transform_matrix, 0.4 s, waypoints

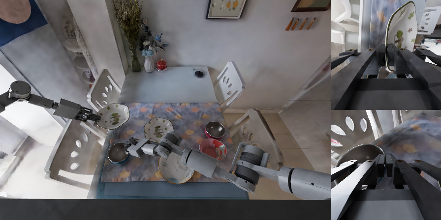R 500 233 75, 42 63 -65, 76 -63 -12, 4. L 619 413 173, 17 -68 -72, 19 -69 70, 4. Base. Camera 106 -3 850, 65 1 -76, 0 -100 -1
right matrix: 0.486 0.765 0.423 0.500 0.444 -0.633 0.634 0.233 0.753 -0.120 -0.647 0.075; gripper: 0.004
left matrix: 0.968 0.187 0.168 0.619 0.252 -0.693 -0.675 0.413 -0.010 0.696 -0.718 0.173; gripper: 0.004
base: 0.000 0.000 0.000

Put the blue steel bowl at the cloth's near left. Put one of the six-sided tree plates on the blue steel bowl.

right matrix: 0.480 0.769 0.423 0.502 0.440 -0.628 0.642 0.234 0.759 -0.122 -0.639 0.073; gripper: 0.036
left matrix: 0.968 0.188 0.168 0.619 0.252 -0.694 -0.675 0.414 -0.010 0.695 -0.719 0.173; gripper: 0.000
